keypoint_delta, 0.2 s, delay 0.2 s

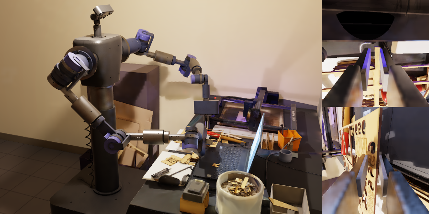R 246 828 1649, 33 62 71, -14 78 -61, 15. L 297 856 1982, 4 98 -21, 94 -10 -32, 12. Camera 895, 0 34 94, 100 0 0

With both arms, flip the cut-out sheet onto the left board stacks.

R492497487502490509497513490 L496482499511499496491502504
